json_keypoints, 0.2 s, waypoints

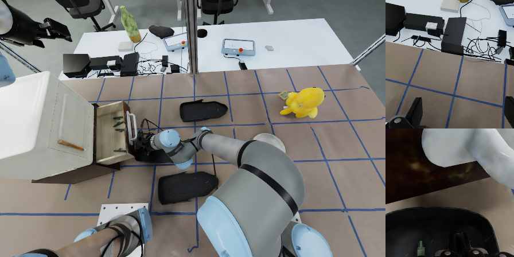R 422 293 54, 15 66 -74, 99 -9 12, 9. L 645 439 527, 66 16 -74, 23 -97 0, 88. Camera 181 -22 798, 41 4 -91, -2 -100 -5
{"right": {"points": [403.1, 214.5, 142.3, 407.2, 294.7, 51.9, 435.9, 292.0, 55.5]}, "left": {"points": [566.1, 420.1, 616.2, 657.2, 386.3, 527.5, 632.4, 491.2, 527.5]}}

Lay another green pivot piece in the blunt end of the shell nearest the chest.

{"right": {"points": [400.9, 221.5, 126.8, 409.6, 301.4, 37.1, 429.4, 299.5, 39.5]}, "left": {"points": [566.2, 420.1, 616.5, 657.2, 386.4, 527.7, 632.3, 491.2, 527.7]}}
